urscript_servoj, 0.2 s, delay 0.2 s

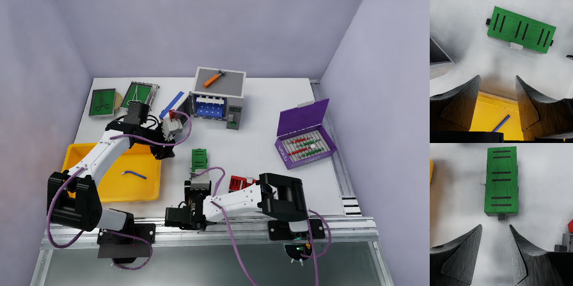R joints 88 111 69 -40 66 85, 151 52 74, 91 4 -41, 1 -100 -7, 38. L joints -14 81 59 -40 39 48, 280 147 133, 19 -70 -69, -95 -30 4, 52. Camera -168 7 956, 49 -2 -87, -3 -100 1
servoj([1.5315, 1.9290, 1.2121, -0.6947, 1.1517, 1.4796]) # right
rq_move(139) # right
servoj([-0.2378, 1.4093, 1.0218, -0.7033, 0.6792, 0.8411]) # left
rq_move(95) # left

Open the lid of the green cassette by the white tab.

servoj([1.5309, 1.9757, 1.2106, -0.7310, 1.2141, 1.4994]) # right
rq_move(138) # right
servoj([-0.3436, 1.5259, 0.9677, -0.6066, 0.7861, 1.0553]) # left
rq_move(96) # left
